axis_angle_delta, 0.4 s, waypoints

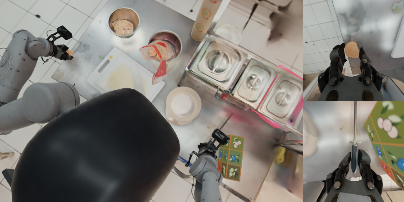R 353 -224 36, 48 10 -87, 20 -98 0, 19. L 91 589 39, 33 6 -94, 17 -99 0, 39. Camera 159 -31 974, 13 16 -98, 78 -63 0

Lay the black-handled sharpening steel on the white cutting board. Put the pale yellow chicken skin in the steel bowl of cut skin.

right position: -1.9 -0.9 5.0; rotation: 0.01 -0.03 1.00 26.7; gripper: 0.0
left position: 10.8 -1.7 3.9; rotation: -0.15 -0.93 0.33 0.2; gripper: 0.0
